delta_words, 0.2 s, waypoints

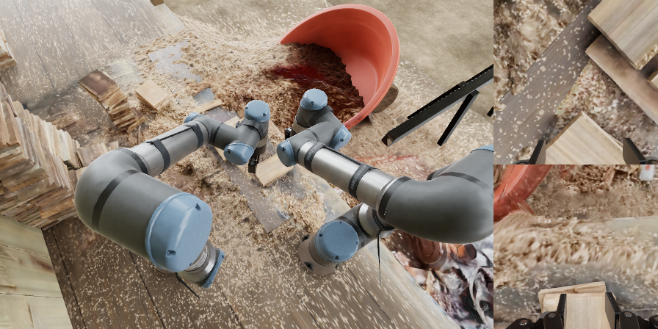R 208 908 555, -4 100 -1, 53 1 -85, 41. L 54 906 505, 3 100 -1, 23 0 97, 78. Camera 984, 2 88 48, 100 -2 0

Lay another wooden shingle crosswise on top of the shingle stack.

R right 5 down 25 cw 1 L down 20 cw 1 open 1
